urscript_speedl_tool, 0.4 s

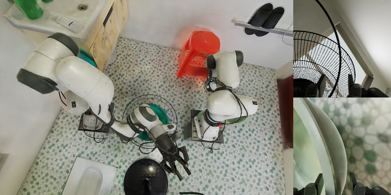R 783 1405 580, 38 85 -36, -49 51 71, 47. L 164 666 -72, 50 -15 -85, 68 -54 50, 40. Camera 1514, 1 93 37, 100 -2 0

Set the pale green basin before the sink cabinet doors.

speedl(in_tool([-0.001, -0.001, 0.000, -0.01, 0.00, -0.01]), a=5) # right
rq_move(254) # right
speedl(in_tool([0.000, 0.000, 0.000, 0.00, 0.00, 0.00]), a=5) # left
rq_move(140) # left
